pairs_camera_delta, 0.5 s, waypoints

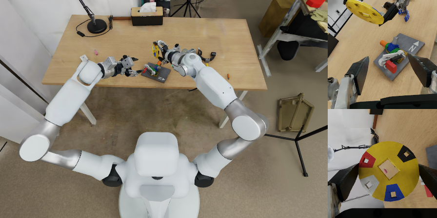R -46 -331 976, -58 -45 68, 25 70 67, 86. L -131 -241 953, 63 -30 72, 43 90 -1, 61. Camera 877, 1 -48 -88

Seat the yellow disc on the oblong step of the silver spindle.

R: position x=+25 y=+37 z=+26 rotation rx=-13.8 ry=+13.3 rz=+6.4 grip=-12 | L: position x=-2 y=+52 z=+17 rotation rx=-2.9 ry=-1.7 rz=-6.6 grip=-1
